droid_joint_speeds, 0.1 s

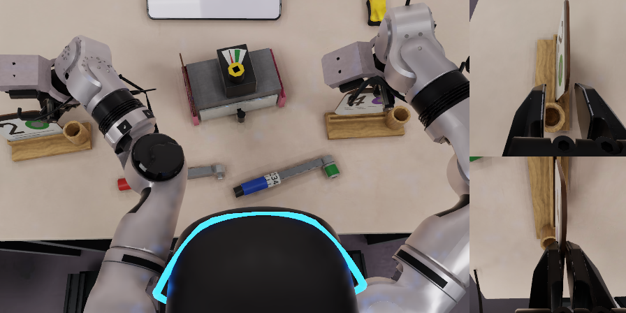R joints -104 -62 91 21 7 24 86, 334 -232 132, 3 -15 -99, 100 2 2, 3. L joints -90 4 81 35 26 29 73, 330 324 113, -11 69 -71, 99 14 -2, 24. Camera 62 15 671, 30 -1 -95, -4 -100 0

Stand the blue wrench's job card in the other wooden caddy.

[0.06, -0.01, 0.01, -0.06, 0.00, 0.04, -0.10, 1.00, 0.00, 0.00, 0.00, 0.00, 0.00, 0.00, 0.00, 0.70]
